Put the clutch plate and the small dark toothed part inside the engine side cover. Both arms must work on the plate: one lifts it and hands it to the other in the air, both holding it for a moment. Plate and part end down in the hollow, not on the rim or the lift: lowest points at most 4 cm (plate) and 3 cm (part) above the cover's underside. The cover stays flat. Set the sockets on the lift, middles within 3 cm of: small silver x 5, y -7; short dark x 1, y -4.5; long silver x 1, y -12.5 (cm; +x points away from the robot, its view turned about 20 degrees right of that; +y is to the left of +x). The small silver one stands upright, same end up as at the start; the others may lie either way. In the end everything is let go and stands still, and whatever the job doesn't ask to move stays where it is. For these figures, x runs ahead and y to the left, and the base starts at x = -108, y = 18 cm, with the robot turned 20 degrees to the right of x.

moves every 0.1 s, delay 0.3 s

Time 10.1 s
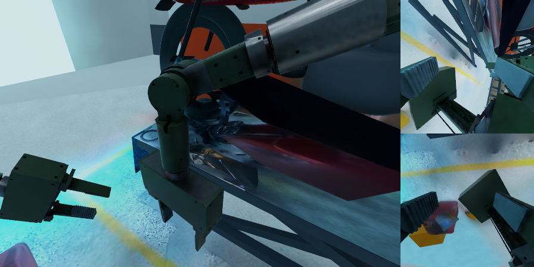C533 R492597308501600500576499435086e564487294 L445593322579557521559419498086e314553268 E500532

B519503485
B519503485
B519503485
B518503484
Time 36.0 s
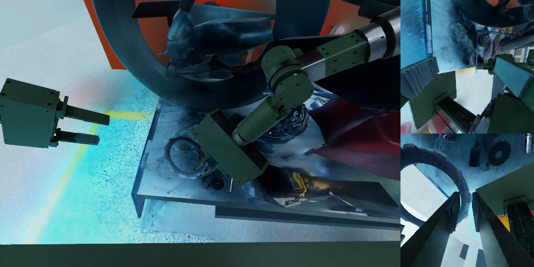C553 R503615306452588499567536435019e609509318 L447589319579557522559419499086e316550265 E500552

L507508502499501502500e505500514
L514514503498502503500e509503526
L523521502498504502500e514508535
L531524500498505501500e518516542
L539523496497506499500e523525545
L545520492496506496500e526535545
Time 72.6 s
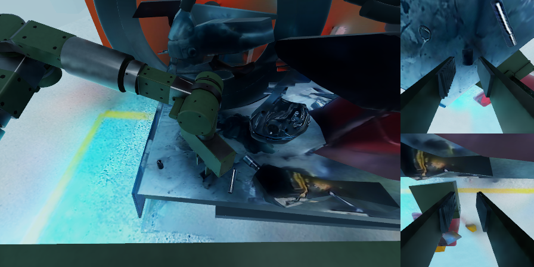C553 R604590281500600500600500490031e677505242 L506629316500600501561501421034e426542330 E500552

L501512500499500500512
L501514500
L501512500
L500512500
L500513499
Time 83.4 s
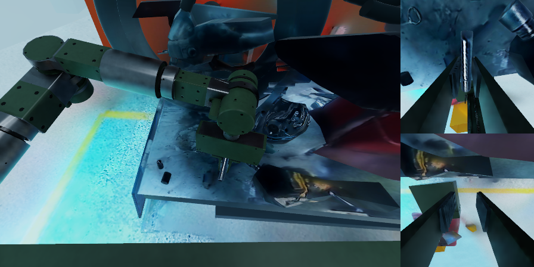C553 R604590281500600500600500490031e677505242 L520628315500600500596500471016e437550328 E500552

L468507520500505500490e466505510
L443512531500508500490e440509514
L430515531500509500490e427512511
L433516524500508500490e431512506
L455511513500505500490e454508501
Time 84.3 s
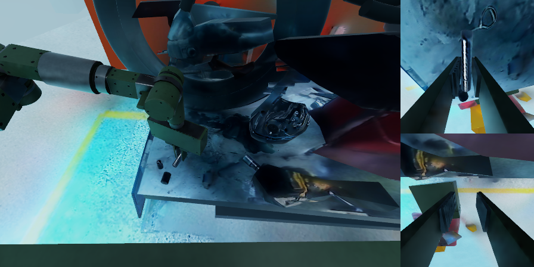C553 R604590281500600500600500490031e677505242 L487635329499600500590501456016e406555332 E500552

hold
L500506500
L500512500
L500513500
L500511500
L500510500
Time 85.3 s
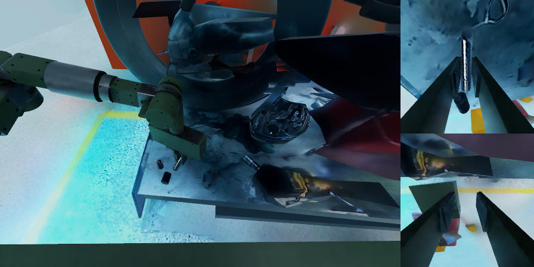C553 R604590281500600500600500490031e677505242 L487641329500600500589501455022e405559332 E500552

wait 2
L500492500
L500485500
L499473500
L497462500
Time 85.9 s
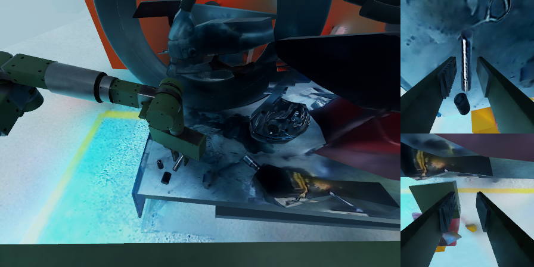C553 R604590281500600500600500490031e677505242 L488640329500600500589500455031e405557332 E500552

L490461500
L484463498
L483468498
L484473499
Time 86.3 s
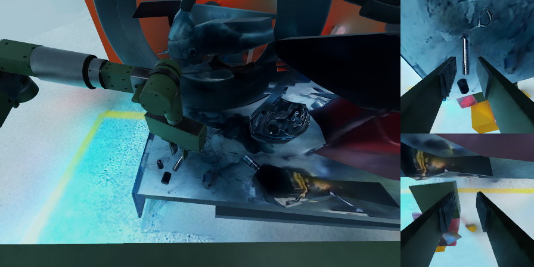C553 R604590281500600500600500490031e677505242 L486626328500600500589500455031e403551332 E500552

L486479499
L489483499
L495491499
L499498500
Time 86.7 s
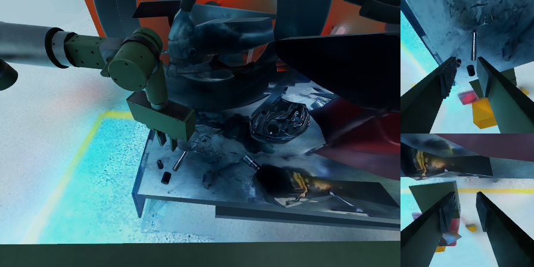C553 R604590281500600500600500490031e677505242 L479615327500600500589500455031e397544331 E500552

hold
hold
hold
hold
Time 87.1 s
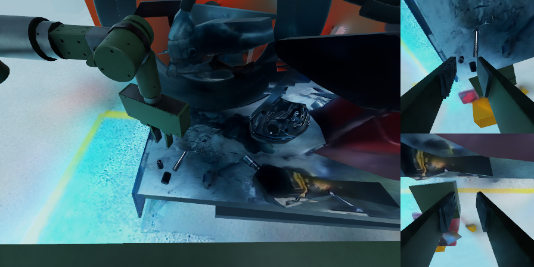C553 R604590281500600500600500490031e677505242 L478612327500600500589500455031e395542330 E500552

hold
hold
hold
hold
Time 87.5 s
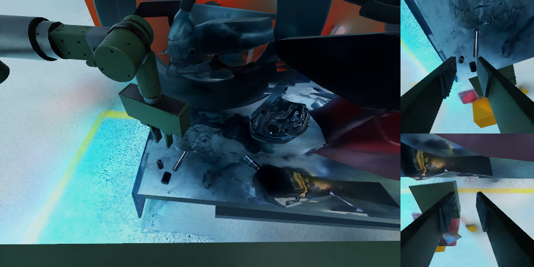C553 R604590281500600500600500490031e677505242 L478612327500600500589500455031e395542330 E500552

hold
hold
hold
hold
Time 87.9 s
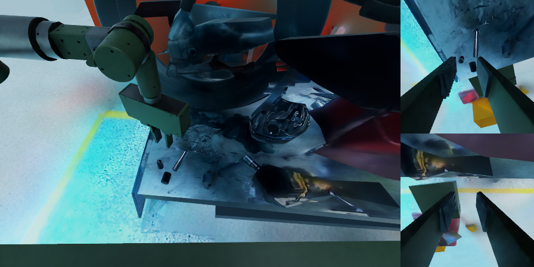C553 R604590281500600500600500490031e677505242 L478612327500600500589500455031e395542330 E500552

done
